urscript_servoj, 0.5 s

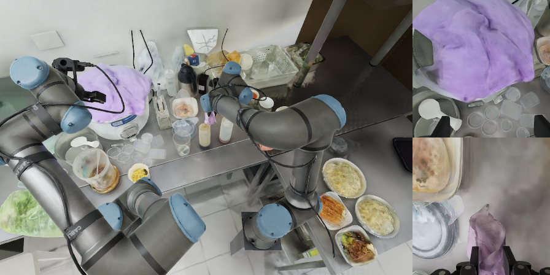R joints -63 -113 -99 -56 106 14, 576 -89 103, -6 25 -97, 20 -95 -26, 28. L joints -45 -53 -109 -85 72 41, 371 373 433, 49 2 -87, 2 -100 -2, 88. Camera -176 -35 1070, 53 -2 -85, 0 -100 2
servoj([-1.1079, -1.9670, -1.7225, -0.9802, 1.8472, 0.2509]) # right
rq_move(173) # right
servoj([-0.7837, -0.9326, -1.9030, -1.4896, 1.2615, 0.7100]) # left
rq_move(0) # left

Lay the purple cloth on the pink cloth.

servoj([-1.1109, -1.9576, -1.7154, -0.9893, 1.8462, 0.2705]) # right
rq_move(255) # right
